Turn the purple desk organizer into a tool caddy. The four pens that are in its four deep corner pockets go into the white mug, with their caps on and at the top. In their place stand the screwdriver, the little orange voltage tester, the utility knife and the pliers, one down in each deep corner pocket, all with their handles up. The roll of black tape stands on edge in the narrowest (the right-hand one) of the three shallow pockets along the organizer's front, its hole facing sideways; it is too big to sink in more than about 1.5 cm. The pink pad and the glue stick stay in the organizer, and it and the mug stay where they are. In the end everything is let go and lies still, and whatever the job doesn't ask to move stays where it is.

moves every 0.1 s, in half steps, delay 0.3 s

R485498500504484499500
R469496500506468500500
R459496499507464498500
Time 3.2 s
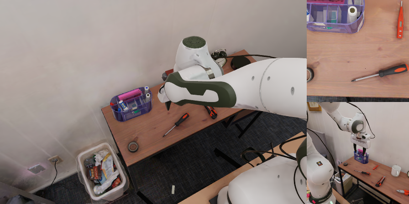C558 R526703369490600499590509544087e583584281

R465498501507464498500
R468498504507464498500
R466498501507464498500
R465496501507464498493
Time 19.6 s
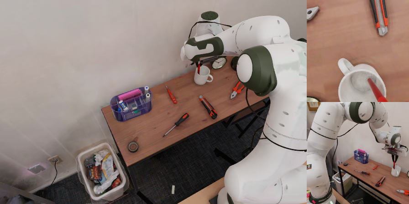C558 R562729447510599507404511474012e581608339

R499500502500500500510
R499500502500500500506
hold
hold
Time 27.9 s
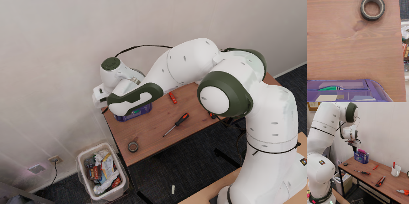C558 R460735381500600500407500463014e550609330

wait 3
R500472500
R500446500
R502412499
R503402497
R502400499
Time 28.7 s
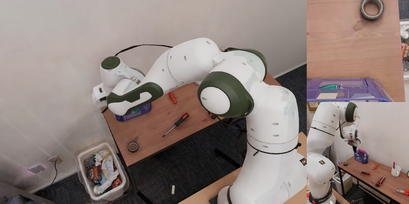C558 R459732381499600500407499463014e551608328

R501400498
R511406505
R522412510498502501490
R540442521
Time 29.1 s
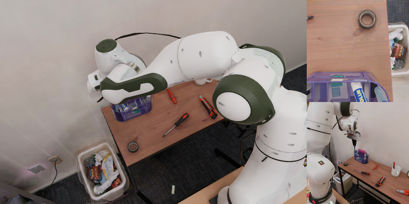C558 R459711381499600500407500463014e556600321

R549468526
R554492529498502499490
R556498532
R557500532
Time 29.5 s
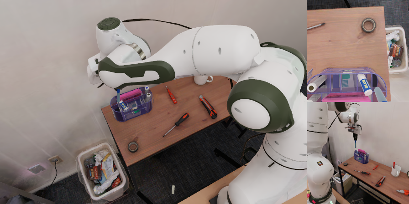C558 R466694385499600499407499464014e561595315

R560502531498502501490
R558502530
R557502532
R556502532
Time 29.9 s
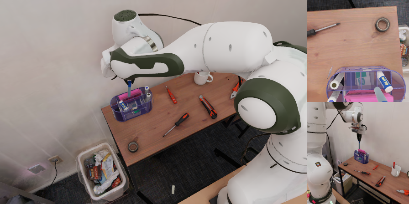C558 R477694391499600498406498465014e565593314

R556502532499502502490
R557502532
R557502532
R556502532498502501490
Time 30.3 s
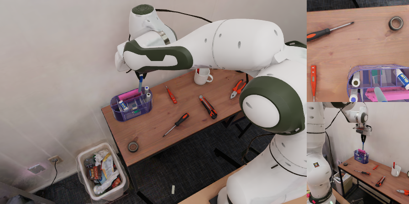C558 R491694399498600498406497467014e569592313

R556502532
R557502532
R556500532
R556500530498502499490
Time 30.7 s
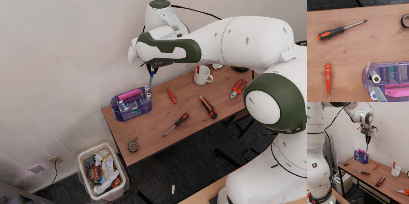C558 R503694407497600496405496468014e571591313

R557500532
R557500534
R555502534499502502490
R555504534
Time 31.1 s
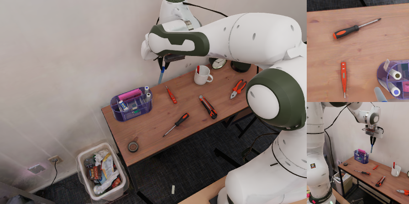C558 R514694413497600496405496469014e574591314

R555504534498502501490
R553504533
R555504534
R557504534
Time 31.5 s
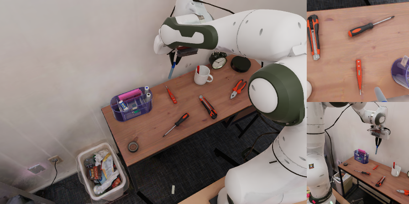C558 R526694420496600496405495470014e576592316

R555504534498502501490
R554504536
R556504536
R557506534498502501490
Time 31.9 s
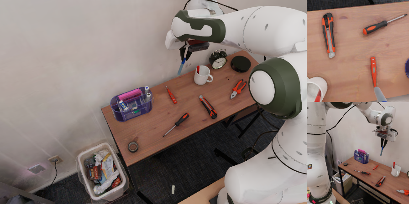C558 R540695428495600495404494471014e579593320

R555506534
R555506534
R555506534
R555508534498502499490
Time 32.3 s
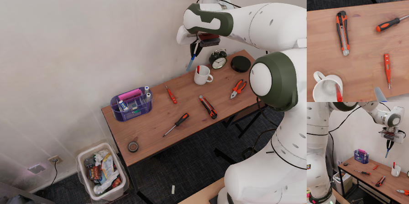C558 R551696434495600494404493473014e581595323

R556508536
R553506533
R545506527498500501490
R534504520
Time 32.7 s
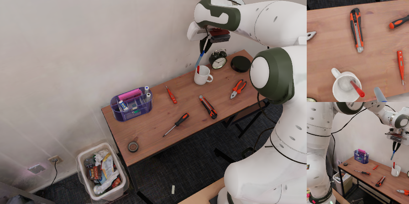C558 R563697441494600494404493474014e584598328

R517504513
R514502510
R516502509
R522504512
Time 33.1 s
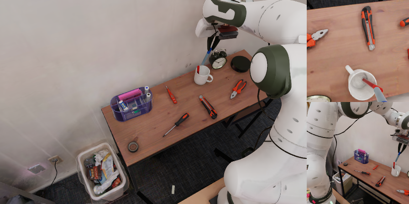C558 R572698447493600493404492474014e586602333

R518506511498502499490
R512504509
R512502508
R517502507
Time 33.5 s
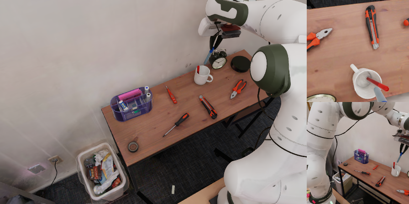C558 R575698448493599493404492474014e587603334

R515504506e519508507
R509504505e517506507
R503502503
hold
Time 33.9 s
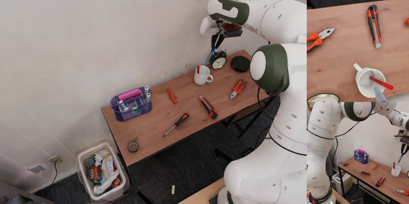C558 R577698449493599492404492475014e588604336

hold
hold
R504502501
hold
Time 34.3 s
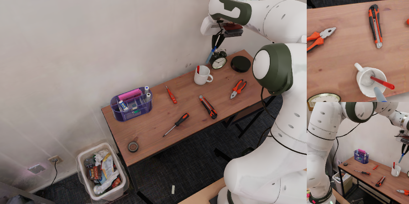C558 R577698450493599492404491474014e590605336

hold
hold
hold
R502528499
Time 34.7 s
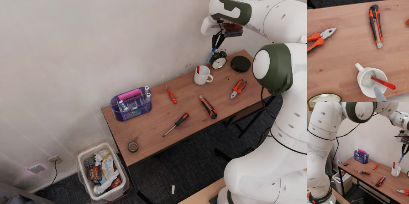C558 R578699450494599492404492475014e590605336

R502556499
R502574501501500498490
R500570500
R500562500501500496490
R500562500
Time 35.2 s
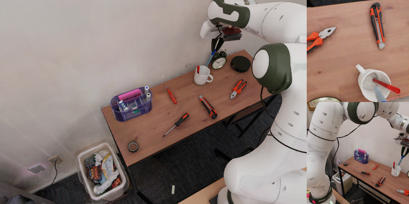C558 R578706450494599491404492475014e590606338

R501540502
R501532502
R502530501
R500540500e513516512
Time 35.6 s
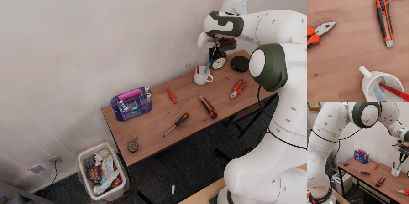C558 R578721450495600491403493475014e591611342

R499536502e515516512
R502522501
R500516500
R498516499
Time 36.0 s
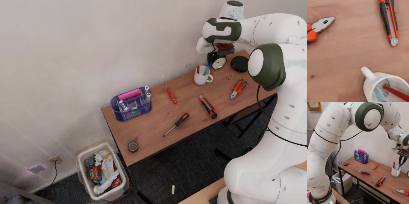C558 R578727450496600491403493475014e591613344

R500514500
R502512501
R502514501
R500516500
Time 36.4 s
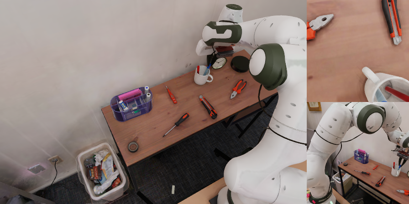C558 R578731450495600491403493475014e593615345

R500512500
R500504500501502498514
R502500501501502498510
R500500500500500500506e506502500
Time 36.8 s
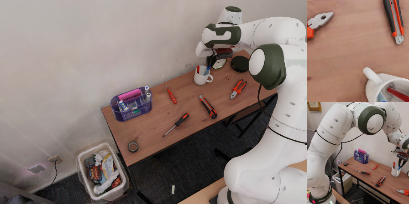C558 R578733450495600491403493475014e593616346

Re508502500
hold
hold
hold
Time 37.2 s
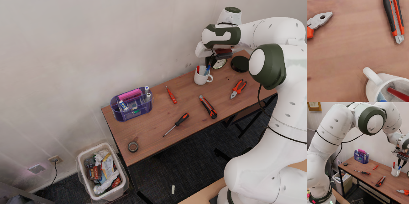C558 R578733450495600492403493475024e593616346

hold
hold
hold
hold
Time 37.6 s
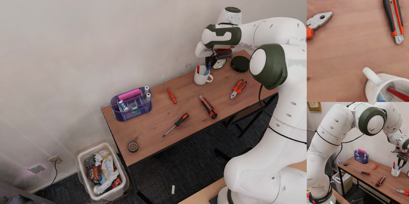C558 R578733450495600491403493475024e594615346

R498466499
R498432499
R480416488504502499500
R460430479506502502500
R442470470506502502500
R441486473506504502500
R439494473508504502500
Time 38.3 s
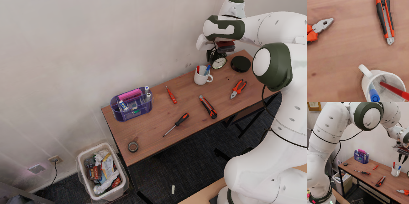C558 R575720449496600494403494476024e592610341

R438494468508502502500
R440494469506502502500
R440496471506504502500
R439496473506504502500
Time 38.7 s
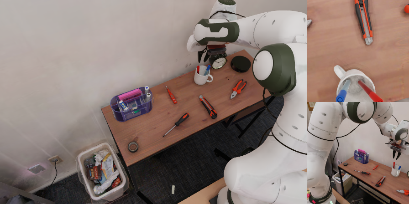C558 R561717443494600499403494477024e588603335

R440494469506502500500
R440494469506502500500
R440494471508504500500
R441496471508504502505
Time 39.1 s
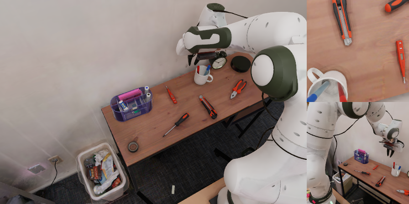C558 R547716437493600503402494479024e584600330

R441496471506502502505
R441494471506502502500
R441494473506502500500
R441494471506504500500
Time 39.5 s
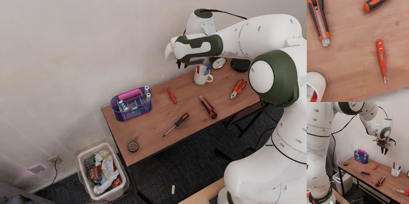C558 R535715431492599507402494480027e581597327

R441496471506504500500
R441496471508502502500
R441496471506502502500
R441494471506504500500
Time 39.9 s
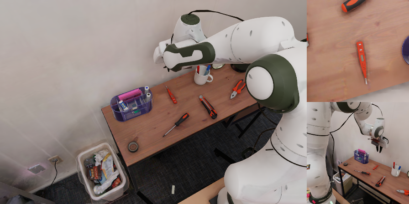C558 R522714426492599511402494482028e577596324

R441494473506504500500
R447494475506502500500
R460496481506502502500
R468496487
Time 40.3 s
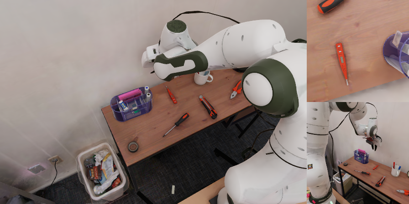C558 R507713419491598516402494483028e573595321

R484498491
R485498494502502499500
R485498494
R480498490
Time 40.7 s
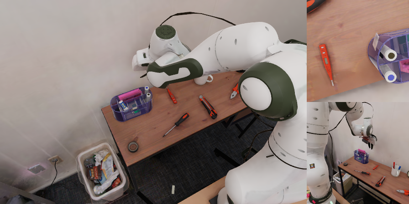C558 R499712415491598519402494484028e571595320

R485498494502502501500
R490500499
R486500496
R486500496
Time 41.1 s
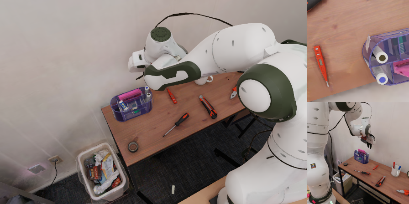C558 R496712414491598520401494484028e570595320

R488498497502500501500
R494500498
hold
hold
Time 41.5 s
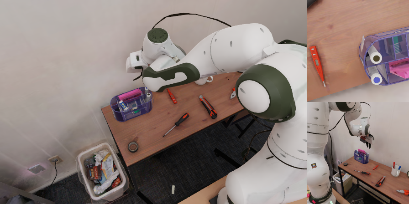C558 R494712413491597521401494485028e569595320

hold
hold
hold
hold
